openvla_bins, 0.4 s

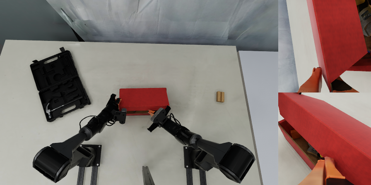R 60 108 871, -63 -37 68, 67 -71 22, 0. L -110 47 875, 37 -46 81, -16 82 55, 9. Camera 971, 0 -31 -95

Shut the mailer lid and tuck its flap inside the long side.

128 128 127 128 128 128 0 129 124 125 132 130 127 16
